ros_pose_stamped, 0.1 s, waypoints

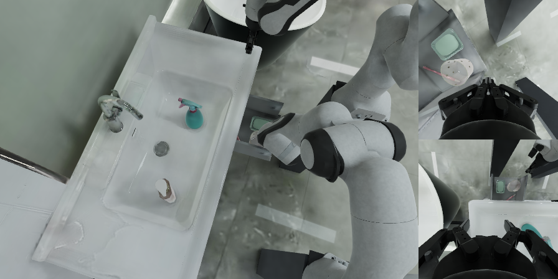R 430 -429 90, 0 -1 -100, 0 100 -1, 85. L 182 -146 -249, 10 2 -99, -86 50 -8, 1. Camera 380 313 963, 10 -33 -94, -96 -28 0
right_pose: {position: {x: 0.4296, y: -0.4295, z: 0.0905}, orientation: {x: 0.001, y: -1.000, z: 0.003, w: 0.001}}
right_gripper: {position: 0.0847}
left_pose: {position: {x: 0.1816, y: -0.1457, z: -0.2491}, orientation: {x: -0.499, y: 0.865, z: -0.019, w: 0.050}}
left_gripper: {position: 0.0015}

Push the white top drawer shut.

right_pose: {position: {x: 0.4297, y: -0.4294, z: 0.0906}, orientation: {x: 0.001, y: -1.000, z: 0.003, w: -0.001}}
right_gripper: {position: 0.0850}
left_pose: {position: {x: 0.2091, y: -0.1472, z: -0.2488}, orientation: {x: -0.470, y: 0.876, z: -0.015, w: 0.107}}
left_gripper: {position: 0.0000}
